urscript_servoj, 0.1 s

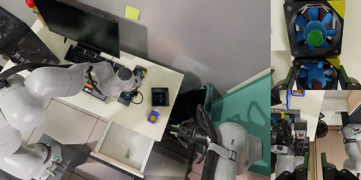R joints -11 -2 -8 -129 44 94 46, 434 -263 286, -14 78 -61, -98 -17 0, 21. L joints 4 33 -28 -116 25 143 -40, 541 61 43, -1 0 -100, 2 -100 0, 72. Camera 294 -122 1147, 26 13 -96, 47 -88 1
servoj([-0.1980, -0.0275, -0.1355, -2.2499, 0.7643, 1.6364, 0.8088]) # right
rq_move(193) # right
servoj([0.0699, 0.5693, -0.4880, -2.0289, 0.4322, 2.4912, -0.6970]) # left
rq_move(39) # left

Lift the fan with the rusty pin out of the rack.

rq_move(192) # right
servoj([0.0740, 0.5593, -0.4924, -2.0375, 0.4279, 2.4905, -0.6954]) # left
rq_move(158) # left
